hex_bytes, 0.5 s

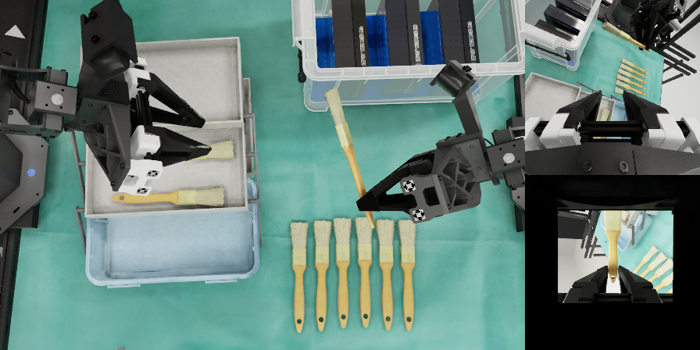R 111 575 79, -84 51 -16, 43 83 37, 14. L -84 527 146, 82 57 -1, 24 -36 -90, 35. Camera 799, -2 98 18, 100 2 0

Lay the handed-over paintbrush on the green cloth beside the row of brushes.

4FF98F76F4C9611A62FFF6BB78973995E48898F720
